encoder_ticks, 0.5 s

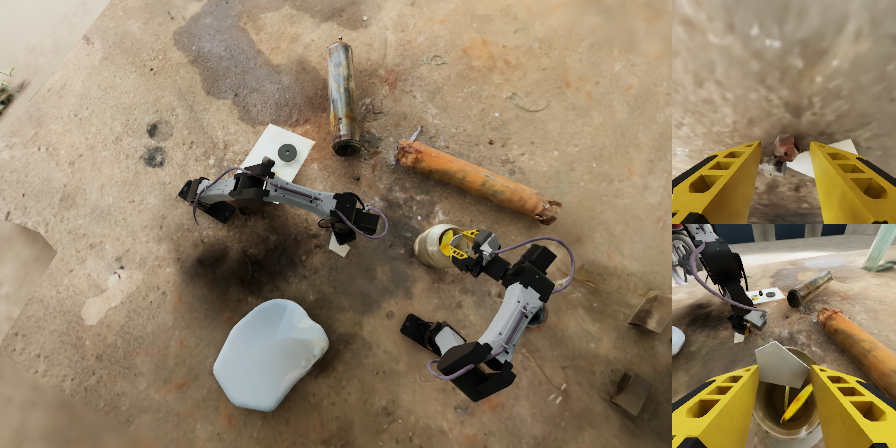R joints -11 74 59 -68 -67 -82, 242 -325 225, 22 89 -39, 97 -25 -2, 49. L joints -71 141 120 -71 0 -35, 150 -13 16, 0 2 -100, -60 -80 -1, 46. Camera -76 -133 1139, 20 13 -97, 52 -86 0
1922,2889,2714,1274,1291,1117,49,1237,3651,3418,1243,2053,1655,46

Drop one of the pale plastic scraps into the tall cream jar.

1923,2891,2710,1278,1294,1117,12,1237,3648,3407,1247,2053,1654,41
